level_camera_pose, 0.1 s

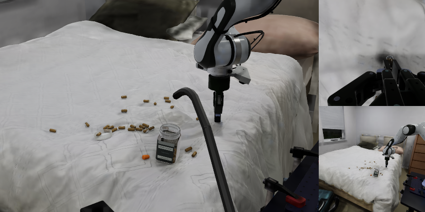R 210 646 1413, 1 100 -3, -9 -3 -100, 10. Camera 687, 0 39 92, 100 0 0
R552662603501600497491497400010

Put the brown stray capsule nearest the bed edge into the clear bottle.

R551660603500600500495500400000
